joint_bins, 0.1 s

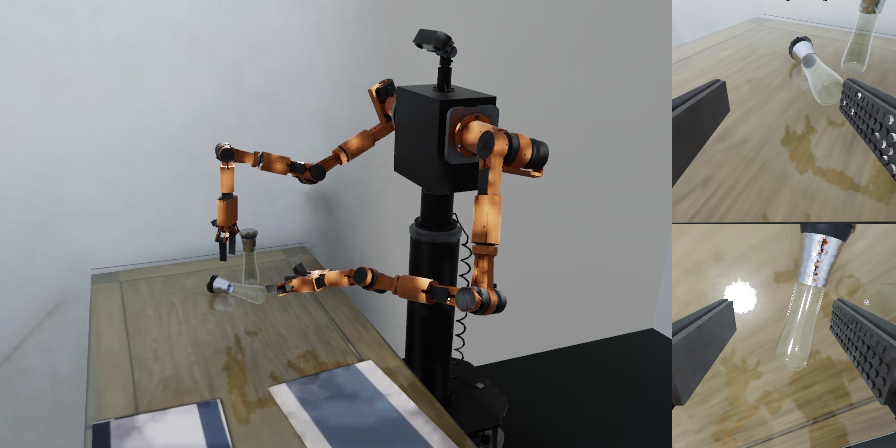R joints 156 -99 -74 -42 -16 103 31, 622 -219 158, 6 6 -100, -55 -83 -8, 61. L joints -104 -68 158 -95 10 13 -32, 521 9 142, 51 -79 -34, -84 -54 -1, 71. Camera 940 1680 956, -32 -88 -34, -94 34 0

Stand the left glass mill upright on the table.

123 128 130 131 127 120 140 217 128 128 128 128 128 128 128 253
